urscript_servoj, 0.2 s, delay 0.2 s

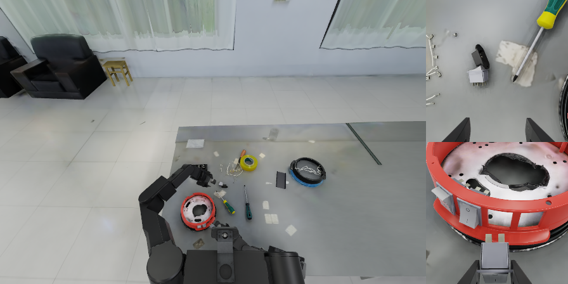R joints -9 25 70 -122 -12 -24 44, 252 45 65, 55 65 -53, 77 -64 2, 24. L joints 69 -27 -69 72 16 -68 -17, 516 72 137, 12 -51 -85, -84 40 -36, 43. Camera -91 21 1158, 69 3 -72, 2 -100 -2
servoj([-0.1655, 0.4433, 1.2226, -2.1235, -0.2114, -0.4124, 0.7604]) # right
rq_move(194) # right
servoj([1.1974, -0.4798, -1.2018, 1.2547, 0.2866, -1.1803, -0.2893]) # left
rq_move(145) # left

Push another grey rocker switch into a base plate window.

servoj([-0.1826, 0.4170, 1.2211, -2.0895, -0.2203, -0.4122, 0.7636]) # right
rq_move(255) # right
servoj([1.2667, -0.3282, -1.2511, 0.9725, 0.2815, -1.2852, -0.2453]) # left
rq_move(143) # left
